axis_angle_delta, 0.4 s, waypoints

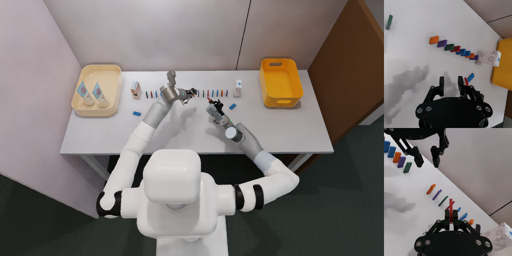R 595 -174 102, 92 37 -14, 39 -74 54, 6. L 621 -68 146, 54 -43 -73, 20 -78 60, 26. Camera -193 -46 1184, 50 -1 -87, -3 -100 -1

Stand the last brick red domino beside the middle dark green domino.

right position: 0.7 2.0 0.7; rotation: -0.53 -0.57 0.63 16.9; gripper: 0.0
left position: -0.2 -1.9 0.0; rotation: -0.79 0.61 0.05 18.2; gripper: 2.6
